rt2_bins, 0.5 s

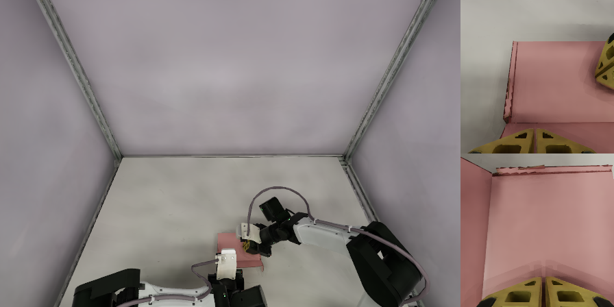R 264 -23 53, 0 65 -76, 100 0 0, 0. L 195 47 84, 83 1 -55, 1 -100 0, 0. Camera -73 42 861, 70 -2 -71, -1 -100 1

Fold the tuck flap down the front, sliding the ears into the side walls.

0 128 128 128 128 128 128 255 126 128 125 128 128 127 255
